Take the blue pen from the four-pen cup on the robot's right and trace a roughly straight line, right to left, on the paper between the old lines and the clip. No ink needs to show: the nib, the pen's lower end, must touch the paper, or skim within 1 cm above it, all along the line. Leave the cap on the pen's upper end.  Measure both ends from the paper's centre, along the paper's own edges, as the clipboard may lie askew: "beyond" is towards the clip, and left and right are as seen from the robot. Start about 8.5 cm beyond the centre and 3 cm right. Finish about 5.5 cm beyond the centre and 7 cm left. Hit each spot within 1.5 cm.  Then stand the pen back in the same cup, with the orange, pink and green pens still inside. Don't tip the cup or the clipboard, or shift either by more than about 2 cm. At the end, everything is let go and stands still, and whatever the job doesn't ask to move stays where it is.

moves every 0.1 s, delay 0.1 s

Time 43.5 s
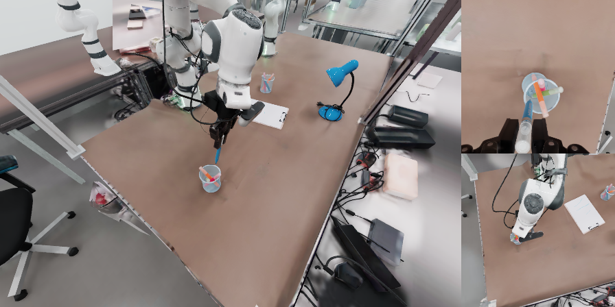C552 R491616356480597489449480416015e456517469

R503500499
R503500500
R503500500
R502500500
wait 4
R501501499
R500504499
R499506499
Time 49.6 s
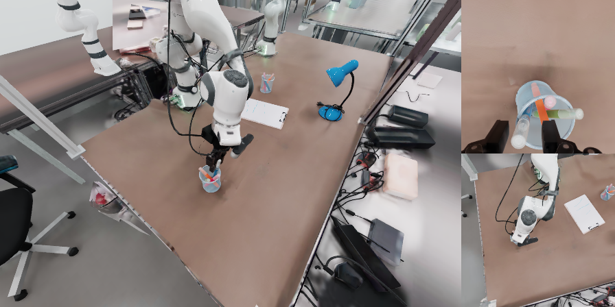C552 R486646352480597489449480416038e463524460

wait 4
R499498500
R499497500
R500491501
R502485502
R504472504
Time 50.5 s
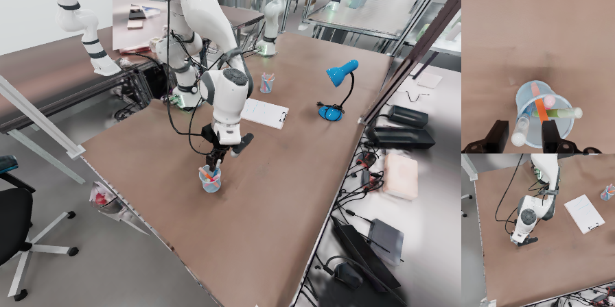C552 R486645352481597488449480416038e462523460

R506461507
R507453508501500501523
R508448507500500502523
R506455505500500503525
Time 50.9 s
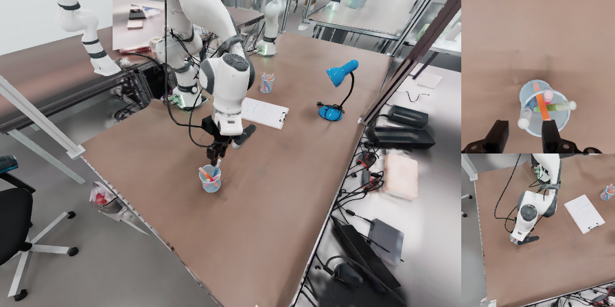C552 R488637353482598489449481416038e460521463

R504465503500500504516
R501479501500500504508
R499489498500501504500
R497495497500501505500
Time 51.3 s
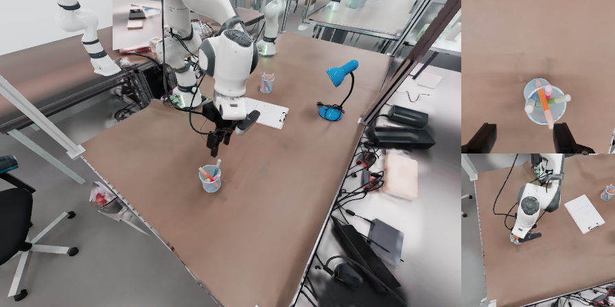C552 R490625355484598489449482416063e457517468

R497497497500501505500
R497497496500501505500
R498497496500501505500
R498497496500501505500
R498497495499501504500
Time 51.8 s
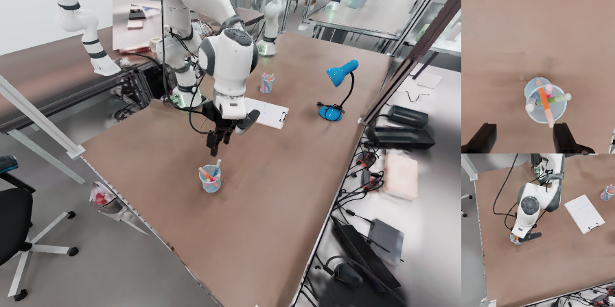C552 R490625356484598489449482416063e456517468

R498497495499501504500
R498497495499501504500
R498497495499501504500
R498497495499501504500
R498497495499501504500
R499498496500501504500
R499499497500501503500
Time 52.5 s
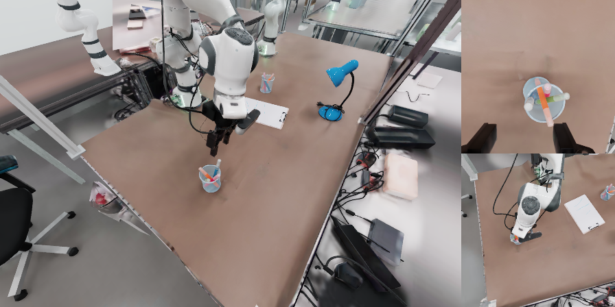C552 R490624355483598489450481415063e456517468

R500501496
R499503496
R498503496
R498503496
R498503496
R498503496
R499503496
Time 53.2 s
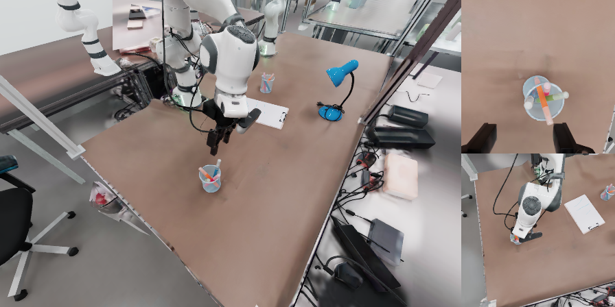C552 R490623355482598489450481415063e457517468

R500503496
R501503497
R501502499
hold
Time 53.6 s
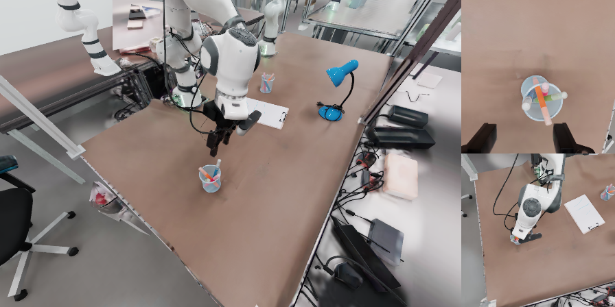C552 R490624355481597489450480416063e458518467

hold
hold
hold
hold
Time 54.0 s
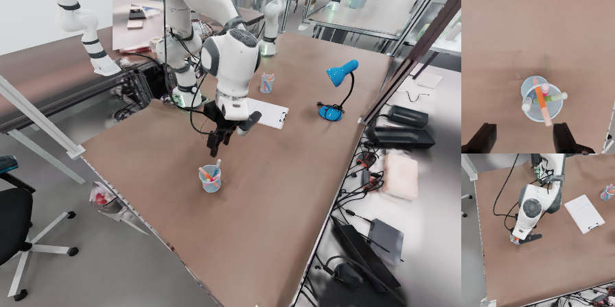C552 R490624354480597489450480416063e458518467

done
